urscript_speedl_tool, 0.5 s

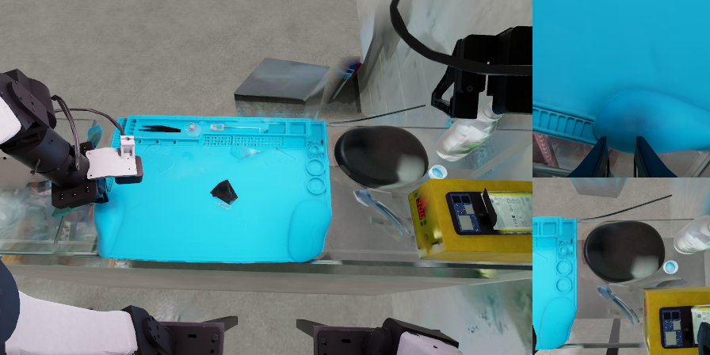R 235 247 205, 0 89 46, 100 2 -4, 98. L -304 500 194, 0 100 -2, 32 -2 -95, 18. Camera 550, 0 91 41, 100 0 0

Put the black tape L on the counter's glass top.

speedl(in_tool([0.000, 0.000, 0.000, 0.00, 0.00, 0.00]), a=5) # right
rq_move(0) # right
speedl(in_tool([0.134, 0.035, 0.002, 0.01, -0.01, 0.17]), a=5) # left
rq_move(214) # left
